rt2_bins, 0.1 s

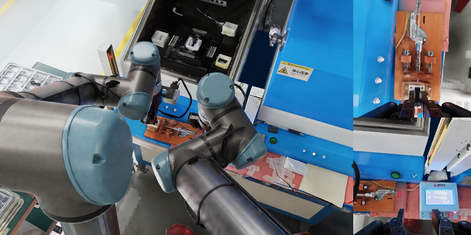R 488 20 141, 26 0 -96, 6 -100 2, 47. L 517 229 50, 0 0 -100, -100 -9 0, 13. Camera 15 -50 937, 51 20 -84, 36 -93 0

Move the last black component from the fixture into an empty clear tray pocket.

0 122 122 133 128 128 128 119 128 129 133 128 128 128 255
